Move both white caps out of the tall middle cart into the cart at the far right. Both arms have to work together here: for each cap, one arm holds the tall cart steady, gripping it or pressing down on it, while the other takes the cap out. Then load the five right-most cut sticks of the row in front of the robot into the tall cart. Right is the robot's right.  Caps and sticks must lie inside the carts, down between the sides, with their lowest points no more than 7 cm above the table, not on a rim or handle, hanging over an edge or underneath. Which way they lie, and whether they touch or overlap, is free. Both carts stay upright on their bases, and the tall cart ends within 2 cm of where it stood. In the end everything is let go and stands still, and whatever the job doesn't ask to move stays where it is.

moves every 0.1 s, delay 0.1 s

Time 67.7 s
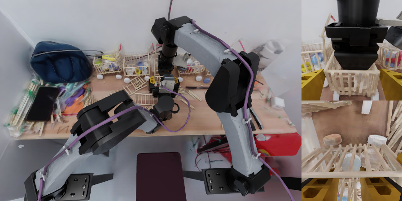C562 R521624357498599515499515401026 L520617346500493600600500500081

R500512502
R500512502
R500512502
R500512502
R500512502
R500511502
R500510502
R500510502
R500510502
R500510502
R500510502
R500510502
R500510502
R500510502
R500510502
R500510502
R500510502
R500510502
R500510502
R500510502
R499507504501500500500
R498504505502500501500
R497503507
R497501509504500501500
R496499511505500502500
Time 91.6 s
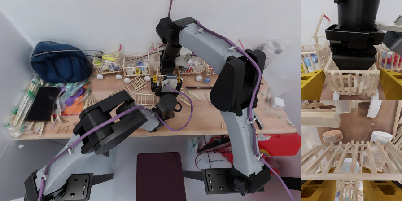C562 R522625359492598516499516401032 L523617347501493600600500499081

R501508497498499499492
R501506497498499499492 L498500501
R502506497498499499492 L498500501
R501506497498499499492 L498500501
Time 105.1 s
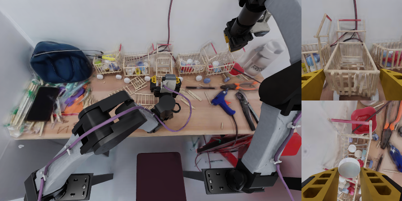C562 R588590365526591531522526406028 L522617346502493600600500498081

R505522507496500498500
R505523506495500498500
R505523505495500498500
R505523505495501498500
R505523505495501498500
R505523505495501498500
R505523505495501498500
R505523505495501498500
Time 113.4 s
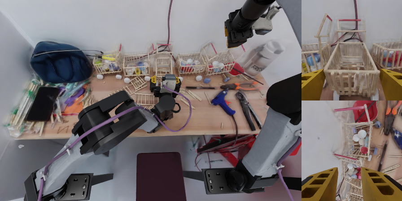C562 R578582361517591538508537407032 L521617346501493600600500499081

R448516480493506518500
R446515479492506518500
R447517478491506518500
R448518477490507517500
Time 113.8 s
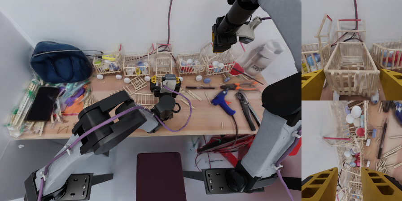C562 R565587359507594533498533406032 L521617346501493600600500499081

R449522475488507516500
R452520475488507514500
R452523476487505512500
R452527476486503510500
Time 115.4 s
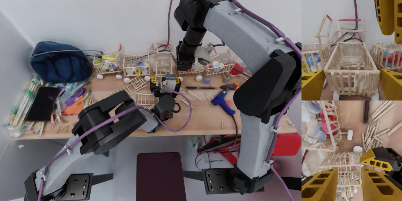C562 R536606350497599513496513401032 L521617346501493600600500499081

R480507489495498503500
R483505489495499503500
R483505490495499503500
R482507490495499503500
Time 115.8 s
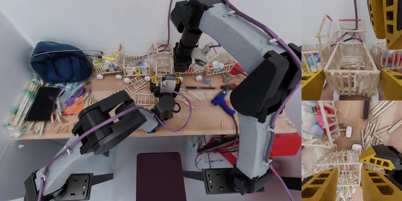C562 R534608350497599512498512401032 L521617346501493600600500499081

R482506489495499503500
R484505489495499503500
R486503490496499504500
R487502490496500504500
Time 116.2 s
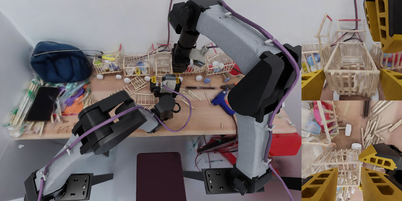C562 R533609349497599511499511401032 L521617346501493600600500499081

R487502490496500504500
R487502490496500503500
R487502490496500503500
R488502490496500504500
R487502490496500504500
R487502490496500504500
R487502490496500503500
R488502490496500503500
R488502490496500504500
R487502490496500504500
R487502490496499504500
R488502490496500503500
R488502490496500503500
R487502490496500504500
R483505488495498503500
R478508486494497503500
R478508486495497503500
R480508488495498503500
R480512488495497502500
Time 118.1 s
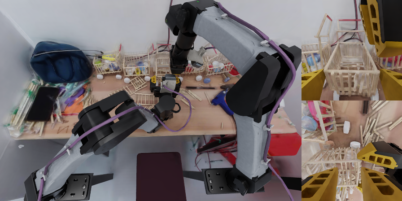C562 R531610348498599510500510401032 L521617346501493600600500499081

R478518489494497501500
R477525488493497500500
R477528489493497499500
R482525491494498499500
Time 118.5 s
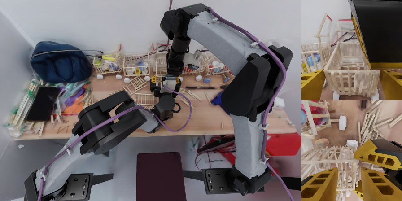C562 R527616346500600506504506400032 L521617346501493600600500499081

R487523493494499500500
R491520495495500500500
R492519495495501500500
R493519494495501499495
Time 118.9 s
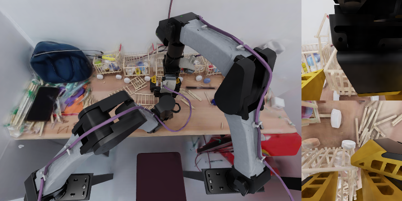C562 R526621346501600502505502400032 L521617346502493600600500498081

R494520493494501499495
R495518493495500499500
R496517494495500499500
R496516493495500498500
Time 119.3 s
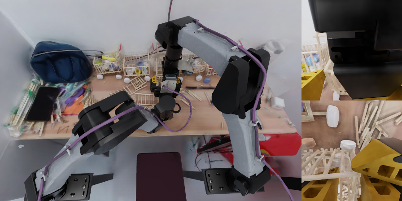C562 R526624346501600500504500400027 L522617346502493600600500498081

R497518492494500498500
R497517493495500498500
R498518492494500498500
R498520492494500497500
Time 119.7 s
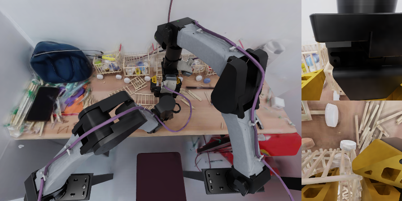C562 R525625346501600500504500400027 L522617346502493600600500498081

R498520492494500497500
R498520492494500497500
R498520492494500497500
R499520491494500497500
R499520491494500498500
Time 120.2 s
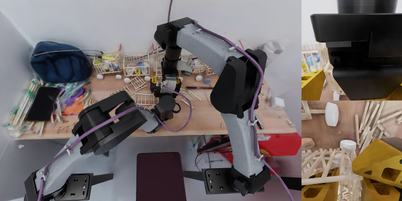C562 R525625346501600500504500400027 L522617346502493600600500498081

R499520491494500498500
R499520491494500497500
R499520491494500497500
R499520491494500497500
R499520492494500498500
R499520491494500498500
R499519492494500498500
R499519492494500497500
R499519492494500498500
R499519492494500498500
R500500500500500500500
hold
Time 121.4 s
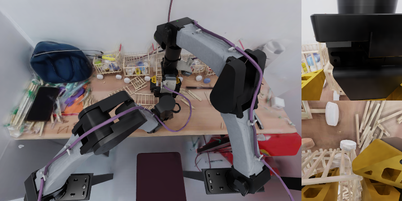C562 R525625346502600500504500400027 L521617346502493600600500498081

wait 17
R500497498
R500493497
R500492494
R501492491498499499500
R501492489497499499500
R501492488497499498500
R501492488497499498500
R501492488497499498500
R501493488497499498500
R501494487496499498500
R501497488496499498500
R501500488495499498500
R501501489495499498500
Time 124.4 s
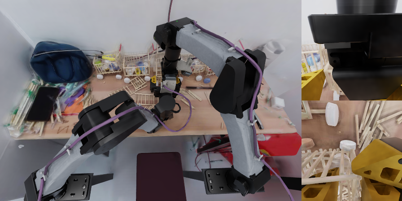C562 R525625346502600500505500400027 L521617346501493600600500498081

R501504489495499498500
R501507489494499498500
R501509489494499498500
R501508489494499498500
R501508489494499498500
R501508489494499498500
R501508489494499498500
R501508489494499498500
R501508489494500498500
R501508489494500498500
R501508489495500498500
R501508490495499498500
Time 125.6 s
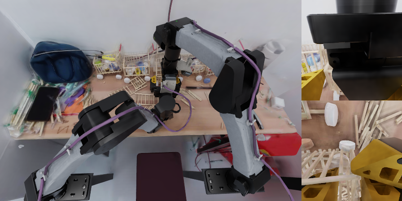C562 R525625346503600499505499400027 L521617346501493600600500498081

R501508490495499498500
R501508490495500499500
R501508490495500499500
R501508490495500499500
R501508490495500499500
R501508490495500499500
R501508491495500499500
R501507491495500499500
R501507491495500499500
R501511494496500499500
R502513498497500498500
R500511501499500499500
R498509504501500501500
R496508508502500501511
R494506511504500502511
R492505515506500504517
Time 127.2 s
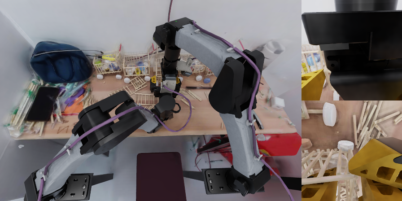C562 R525625344504600498505498400037 L521617346501493600600500499081

R491504521509501505512
R490502526511501506518
R489501531513501507512 L502500499
R489499534514501508517 L502500499
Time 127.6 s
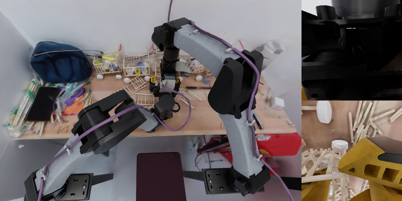C562 R524625343504600497506497400055 L520617347500493600600500500081

R488497537515501508512 L503500498
R489497537516501508508 L503500498
R489497535515500508500 L504500498
R490496535515500508500 L504500498
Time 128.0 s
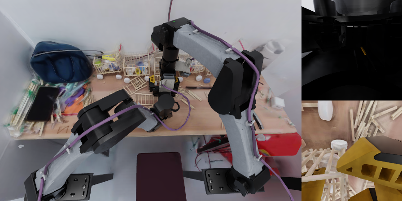C562 R523624344503600498505498400068 L520617347499493600600499501081

R490495535515500508500 L504500498
R489493534515500508500 L504499498
R489492534515500508500 L504500498
R489491534516500508500 L504499498
R489490534516500508500 L504499498
R489489535516500508500 L504499498
R490488535516501508500 L504499498
R490486535517501509500 L504499498
R490485535517501509500 L504499498
R490484535517501509500 L503499498
R489484535517501509500 L503500498
R489484535517500509500 L503500499
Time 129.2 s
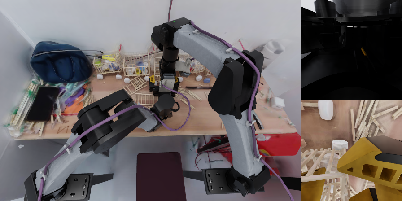C562 R523624344503600498505498400069 L520617347499493600600499501081

R489484535517501509500 L503500499
R490484535517501509500 L503500499
R489484535517500509500 L503500498
R489484535517501509500 L503500499
R489484535517500509500 L503500499
R489484535517501509500 L503500499
R490484535517501509500 L503500499
R489484535517501509500 L503500499
R489484535517500509500 L503500498
R489484535517500509500 L503500499
R490484535517501509500 L503500499
R500500500500500500500 L503500499
L503500499
R500500503 L503499499
R500499504 L502500499
R499500505
R499500505
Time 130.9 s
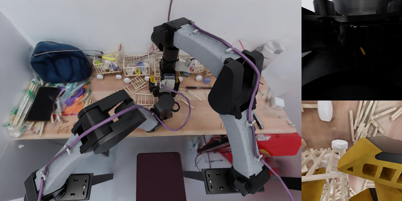C562 R524624343504600498505498400069 L520617347500493600600500500081

R499500505
R499500505
R499500505
R499500505
R499500505
R499500505
R499500505
R499500506
R499500505
R499500506
R499500506
R499500506
R499500506
R499500506
R499500506
R499500505
R499500505
R499500506
R499500506
R499500506
R498500506
R498500506
R498500506
R497496506503500503500
R497493506503500503500
R496492505504500503495
R495490505504500503495
R494490505504500504492
R493490504504499504492
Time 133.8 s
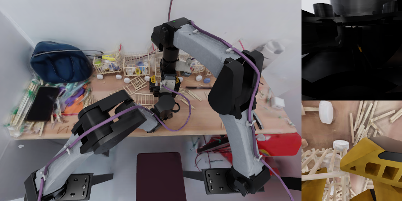C562 R524624344505600498505498400063 L521617346501493600600500499081

R493490504504499504492 L498500501
R493490504503500504492 L498500502
R492490504504500505492 L497500502
R492490504504499505492 L496500502
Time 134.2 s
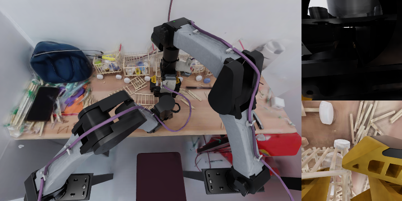C562 R524624344505600498505498400051 L522617346502493600600500498081

R493490504504499504492 L496500502
R492490504504500505492 L495500502
R492489504504500505492 L495500503
R492489504504500505492 L494500503500497499500
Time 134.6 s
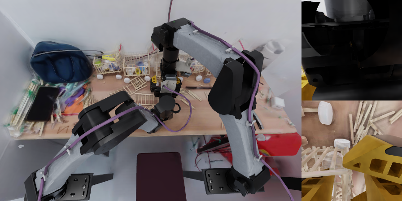C562 R525625343506600498505498400039 L522617346503493600600500497081

R492489505504499505492 L494500503500497499500
R492489505504499505493 L494500503500497499500
R492488505504500505500 L493500503499497499500
R492488506504500505500 L493500503499496499500
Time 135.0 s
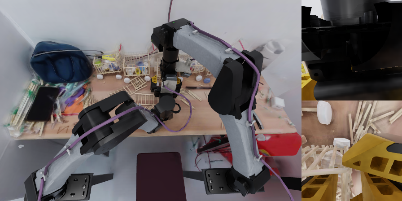C562 R524625343506600498506497400030 L522617346504493600600501496081

R493488506504500505500 L492500503499496499500
R493488506505500505500 L492500503500496498500
R493488506505500505500 L492500503500496498500
R493489506504500505500 L492500503500496498500
R493490506504500505500 L492500504499496499500
R493494506503500504500 L492500504499496499500
R493497506503500504500 L492500504499496499500
R493499506502500504500 L492500503500496498500
R493502505501500503500 L492500503500496498500
R494505505 L492500503500496498500
R494506505 L492500504499496499500
R494506505 L492500503499496499500
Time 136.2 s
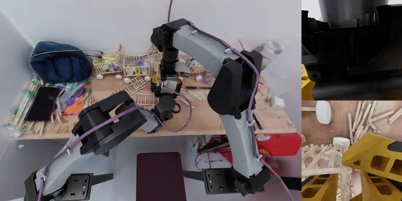C562 R524625343506600497506497400030 L523617346504493600600501496081

R494507505 L492500503500496499500
R494507505 L492500503500496498500
R494507505 L492500503500496498500
R494507505 L492500503499496499500
R494507505 L492500503499496499500
R494507505 L492500503499496499500
R494507505 L492500503500496498500
R494507505 L492499503500496498500
R494507505 L492500503500496498500
R494507505 L492500503499496499500
R494507505 L492500503499496499500
R494507505 L492500503499496499500
R494507505 L492499503500496498500
R494507505 L492500503500496498500
R495505509502500503500 L492500503500496498500
R495502513504501503500 L492500503499496499500
R494501515506501504500 L492500503499496499500
R493500517507501505500 L492500503500496499500
R492499519508501505506 L492500503500496498500
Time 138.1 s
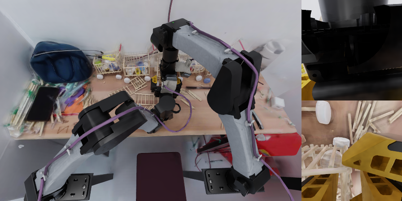C562 R524625343506600497506497400030 L523617346504493600600501496081

R491498522510500506506 L492500503500496498500
R489496525511501507500 L492500503499496499500
R489495528513501507500 L493500503499496499500
R489494528513501507500 L493500503500496499500
